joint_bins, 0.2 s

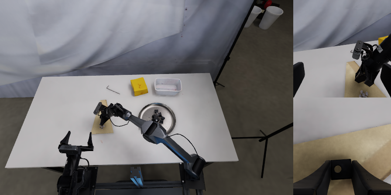R joints 59 157 -141 14 44 -22, 379 234 29, 23 56 -80, 92 -38 0, 27. L joints -5 -2 -2 -3 14 13, 182 290 222, 100 -5 -8, -6 -98 -16, 100. Camera -117 -44 1026, 53 -3 -85, -6 -100 0

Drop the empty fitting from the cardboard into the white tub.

127 108 143 127 133 128 0 128 128 128 128 128 128 255
